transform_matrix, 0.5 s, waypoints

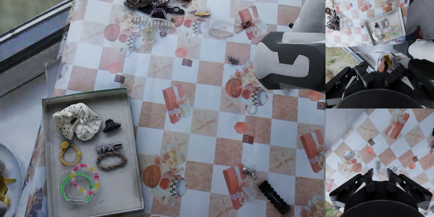R 529 -312 78, 1 -4 -100, -79 61 -3, 46. L 335 300 328, 3 1 -100, -100 4 -2, 85. Camera 86 -73 952, 34 5 -94, 14 -99 0
right matrix: -0.615 -0.788 0.010 0.529 -0.788 0.615 -0.036 -0.312 0.022 -0.030 -0.999 0.078; gripper: 0.046
left matrix: -0.036 -0.999 0.025 0.335 -0.999 0.037 0.015 0.300 -0.015 -0.025 -1.000 0.328; gripper: 0.085

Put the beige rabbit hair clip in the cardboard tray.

right matrix: -0.698 -0.716 -0.005 0.537 -0.716 0.698 -0.002 -0.318 0.005 0.002 -1.000 0.021; gripper: 0.050
